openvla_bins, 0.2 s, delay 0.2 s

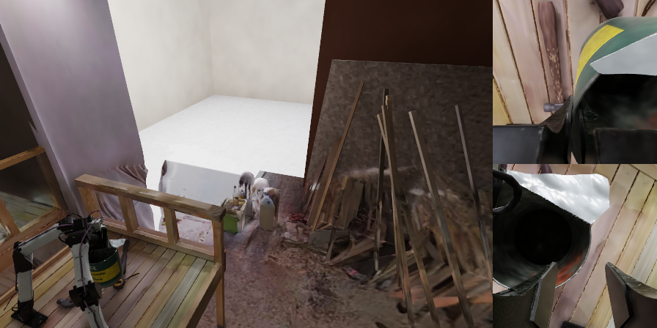R -763 445 1345, 6 29 96, 98 -20 0, 55. L -895 509 1452, 12 66 74, 92 19 -33, 6. Camera 1363, 0 -89 -45

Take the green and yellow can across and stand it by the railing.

129 134 133 122 132 135 177 128 128 128 128 128 128 0
